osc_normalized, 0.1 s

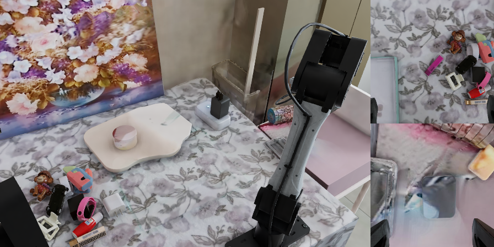R 214 -553 76, 23 1 -97, 17 -99 3, 74. L 283 272 310, 47 0 -88, -1 -100 -1, 98. Camera -283 143 706, 67 -38 -64, -49 -87 0

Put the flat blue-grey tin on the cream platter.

[-0.007, -0.020, -0.002, 0.002, -0.001, -0.005, -0.49, 0.000, 0.000, 0.000, 0.000, 0.000, 0.000, -1.00]
